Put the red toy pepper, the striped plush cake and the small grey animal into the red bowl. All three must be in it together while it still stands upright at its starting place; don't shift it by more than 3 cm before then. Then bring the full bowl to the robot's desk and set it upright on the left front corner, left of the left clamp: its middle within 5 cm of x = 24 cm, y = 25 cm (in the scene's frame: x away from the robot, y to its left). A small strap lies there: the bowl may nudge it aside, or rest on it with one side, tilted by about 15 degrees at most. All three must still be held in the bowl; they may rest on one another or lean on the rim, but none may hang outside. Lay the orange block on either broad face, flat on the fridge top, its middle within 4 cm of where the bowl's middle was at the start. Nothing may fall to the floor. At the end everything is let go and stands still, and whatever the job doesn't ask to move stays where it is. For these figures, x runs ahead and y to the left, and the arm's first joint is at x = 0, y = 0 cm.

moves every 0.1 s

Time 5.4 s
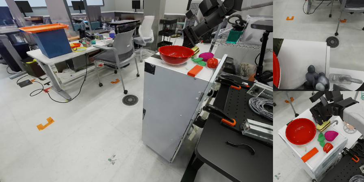C539 R564557403439569538556503583063

R483497511505500503500
R486497508504500503500
R488497505503500502500
R489497504503500502500
R489497504503500502500
R489497504503500502500
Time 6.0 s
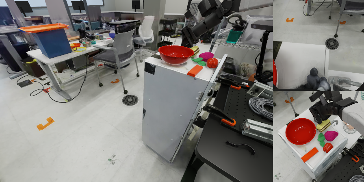C539 R563557405438568539556503583063

R490497503502500502500
R491497503502500501460
R494497502501500501460
R497496502501500501460
R498498499500500500460
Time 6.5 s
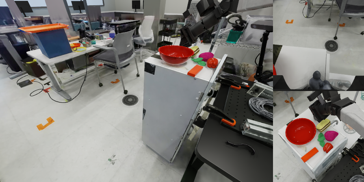C539 R560556406437566541555501583042

R501500497499500500460
R503500496498500499460
R505494496497500499490
R505488495497500498490
R505475496498500499490
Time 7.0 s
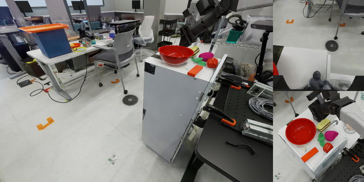C539 R560554406437566540555502583042

R505466497499500500490
R505461496500500501490
R505461496500500501490
R506471495499500500490
R506479495499500500490
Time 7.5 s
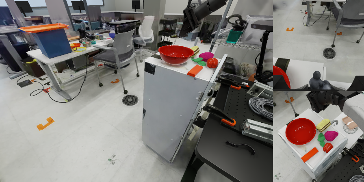C539 R558536408434560545555498583042

R507494494497500499490
R508505493495500497490
R508506493495500497490
R507505494496500498490
R506503495497500498490
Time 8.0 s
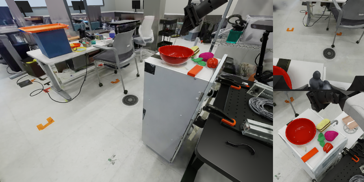C539 R558535407434560545555499583042

R506503495497500498490
R506502495497500499490
R504501497
R503499498
R502499498
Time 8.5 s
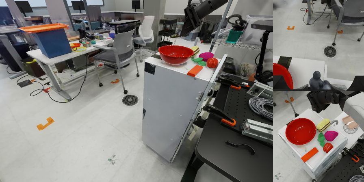C539 R559537406435562543555500583042

R501498498
R501497499
R500494500
R500493500
R500493500
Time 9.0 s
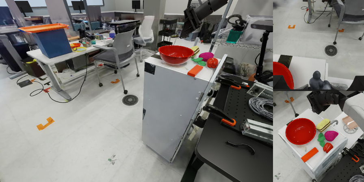C539 R559538406435563542555501584042

R497491495500506501490
R493486490499512501490
R490488482497519501490
R484491472496522500490
R481495464494524499490
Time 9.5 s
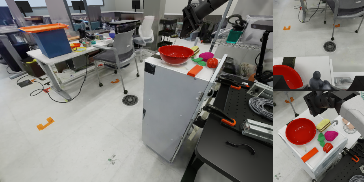C539 R556537398442566548567505574042

R481497464494526500490
R491499478496521499490
R496502478495522499490
R495503476495523499490
R499502481496520498490
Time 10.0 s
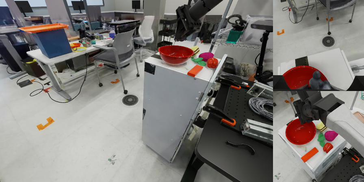C539 R548538386454570554582509557042

R492499476497518500490
R484495471499516502490
R485493478500514502490
R485499481501511502490
R487507486501509501490
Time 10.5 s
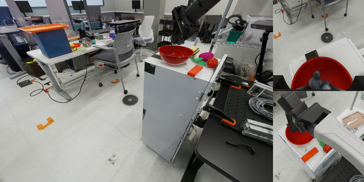C539 R542538375461572558588512546042

R492521493501507499490
R497530498500506498490
R499531501501504498490
R498524503502503500490
R496513504504502502490
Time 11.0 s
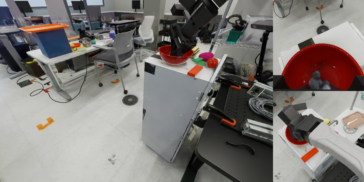C539 R543553371469577555591507541042

R495504504504501503490
R493494505505501504490
R493488505505501505490
R494489505504501504490
R495491504504501503490
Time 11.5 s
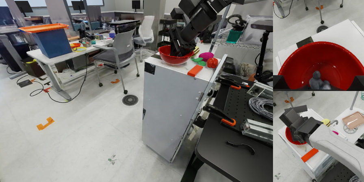C539 R543554372468576556591508541042

R495492504504501502516
R495491504504501502516
R498493501502501501515
R501494498501500499500
R506487495500502499500
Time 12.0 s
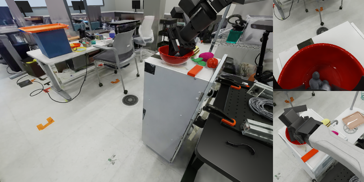C539 R543554372468575558591508540056

R510479493499503498500
R515465495499508501500
R517453499499512503500
R524459504498517504500
R531470508496522504500
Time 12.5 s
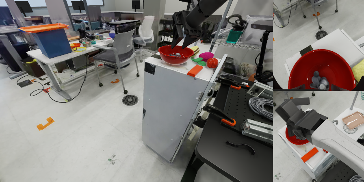C539 R545540372470572562594514530056

R538488509494525502500
R542499514492527500500
R543504516492528500506
R541503516493528501506
R539505514493527502505
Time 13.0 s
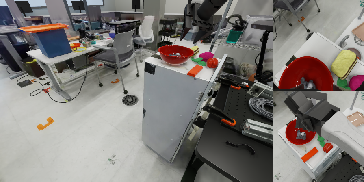C539 R557536377486575564598520499062

R539506513493527502500
R536505512494526502500
R533503511495523502500
R528503509495520502500
R524504507496516501500
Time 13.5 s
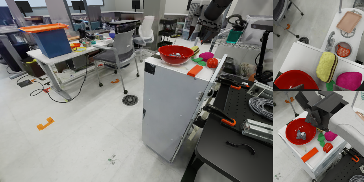C539 R567537381500578562593523471062

R520504506496513500500
R517504506497511500500
R516503506497510499500
R515506506497509499500
R515507506497508498500
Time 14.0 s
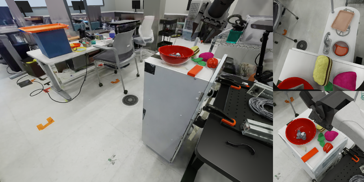C539 R571535383504579562588527460062

R515510507496508498500
R513511505496506497500
R510511504497504497500
R508514503497503496500
R507514502496502496500
